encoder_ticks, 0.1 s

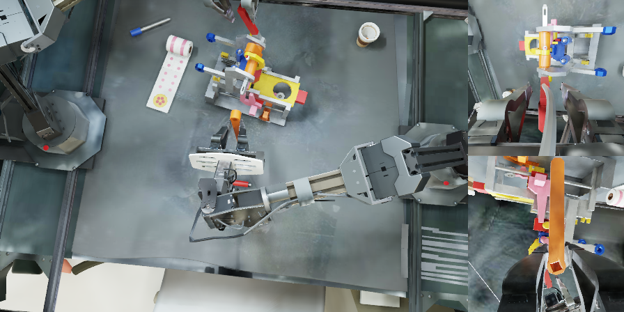R joints 18 47 -37 -57 108 -79, 18 34 158, 88 -12 -45, 4 98 -18, 17. L joints 34 13 -23 -18 84 -46, 201 39 275, -11 -38 -92, 19 90 -40, 37. Camera -196 22 919, 19 1 -98, 9 -100 1
2254,2585,1622,1402,3276,1149,17,2438,2198,1787,1847,3002,1527,37

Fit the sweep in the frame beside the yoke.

2254,2640,1566,1336,3329,1172,0,2441,2185,1788,1844,3002,1529,35
